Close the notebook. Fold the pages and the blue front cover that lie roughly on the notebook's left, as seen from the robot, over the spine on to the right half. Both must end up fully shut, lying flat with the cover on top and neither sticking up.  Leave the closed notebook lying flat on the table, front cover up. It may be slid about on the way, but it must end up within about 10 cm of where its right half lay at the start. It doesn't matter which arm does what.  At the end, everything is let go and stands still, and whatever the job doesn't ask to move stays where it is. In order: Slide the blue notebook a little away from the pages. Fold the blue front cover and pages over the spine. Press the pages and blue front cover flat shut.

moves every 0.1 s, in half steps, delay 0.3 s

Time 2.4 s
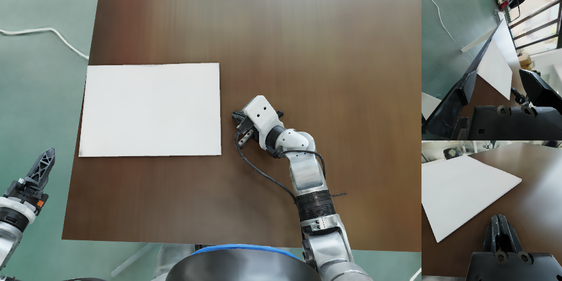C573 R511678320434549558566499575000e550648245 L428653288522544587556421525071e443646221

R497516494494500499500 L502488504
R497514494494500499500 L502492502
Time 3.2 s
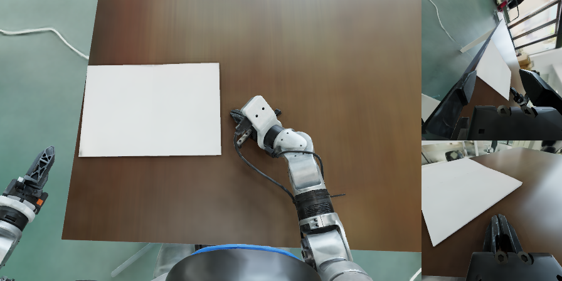C573 R510678320434547558565498576000e549648245 L429651289523541588556420523071e443645220

R499516494492502497500
R499516494492502497500
R497506494492502497500 L492514499500496498500
R496496497492502497500 L486528498500494496500
R481498496494498497500 L473562497497490494495
R468498498496492499500 L465588496497488490495e504498479
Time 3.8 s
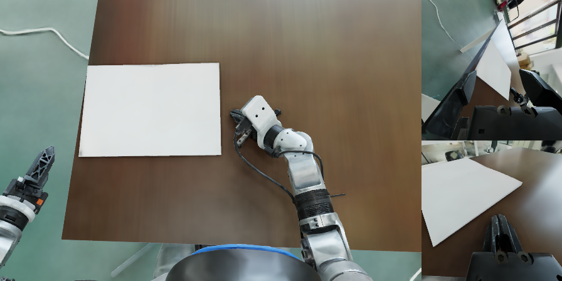C573 R510678320434548558566498575000e549648245 L429651289523541588556420522071e443645220

R449500492498486498500 L469608492495484491494e508502481
R431500482498478498500 L477610493495484491500
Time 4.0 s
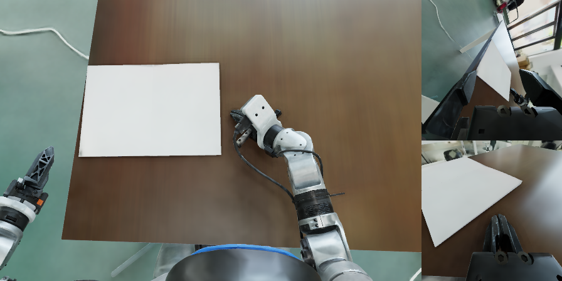C573 R511678320435550558567500575000e549648246 L427654290522539589553418523069e443646219

R424500473500476498500 L489582495497488494495
R423500467500476498500 L493564495496492497500
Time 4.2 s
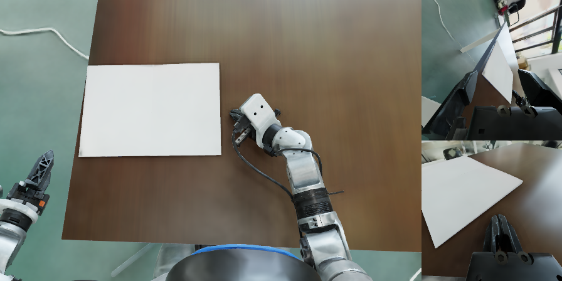C573 R508678320434550556565500576000e548648246 L424663289520540590549417526066e444646218

R430500468498478498500 L500534496
R440500473498482498500 L500518498
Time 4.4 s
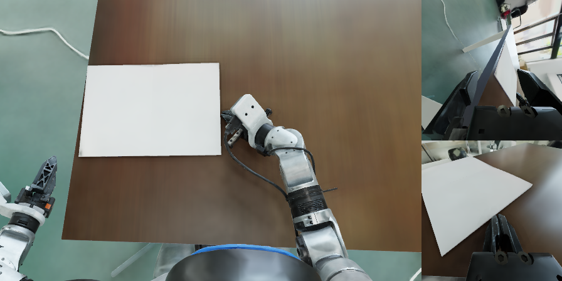C573 R504678319432550554562500579000e547648247 L423669289517539590546416528064e445646217

R460500483498488498500 L500506498
R472500487498490498500 L500504498
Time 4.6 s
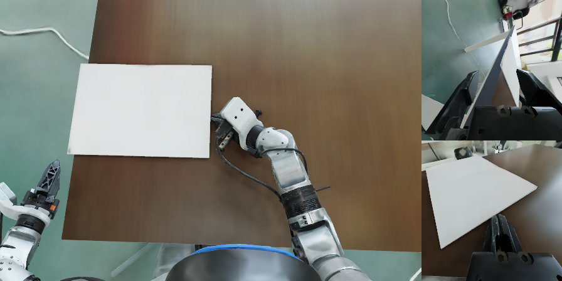C573 R497678316428550549556500583000e545648247 L422675289516540590544415530061e445647218

R483500492500494498500 L500504498
R485500494
